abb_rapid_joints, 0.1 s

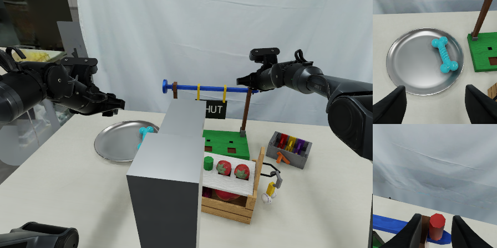R joints -9 118 -99 -6 17 7, 579 -104 247, 83 23 -50, 27 -96 0, 27. L joints -2 57 -49 0 41 0, 289 293 267, 74 4 -67, 5 -100 -1, 57. Camera -176 -22 566, 81 17 -56, 20 -98 0
T_ROB_R: MoveAbsJ [-9.1,117.9,-99.0,-6.1,16.6,7.3], vmax, fine, tool0;
T_ROB_R: g_MoveTo 27.3;
T_ROB_L: MoveAbsJ [-2.0,56.9,-49.4,0.1,40.6,0.2], vmax, fine, tool0;
T_ROB_L: g_MoveTo 56.8;

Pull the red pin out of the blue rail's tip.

T_ROB_R: MoveAbsJ [-9.2,117.8,-98.8,-7.3,16.5,8.6], vmax, fine, tool0;
T_ROB_R: g_MoveTo 28.4;
T_ROB_L: g_MoveTo 57.5;
